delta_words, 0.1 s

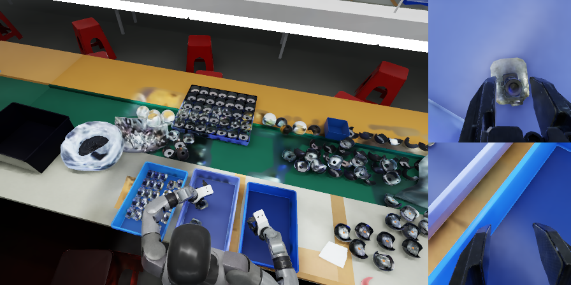R 214 1026 341, -30 72 63, 91 1 42, 37. L -23 1072 458, 41 90 13, 30 0 -95, 29. Camera 1120, 3 79 62, 100 -3 0

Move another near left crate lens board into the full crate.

R right 0 tipaway 0 open 1 L left 1 down 9 near 2 tipaway 0 open 1
